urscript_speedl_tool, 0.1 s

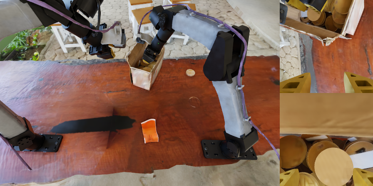R 33 437 519, -43 90 11, 37 7 93, 58. L -115 311 414, 42 82 38, -5 44 -90, 34. Camera 552, -2 84 55, 100 2 0

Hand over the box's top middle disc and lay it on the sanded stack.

speedl(in_tool([0.001, 0.007, 0.012, -0.05, 0.05, -0.02]), a=5) # right
rq_move(96) # right
speedl(in_tool([0.000, 0.000, 0.000, 0.00, 0.00, 0.00]), a=5) # left
rq_move(162) # left
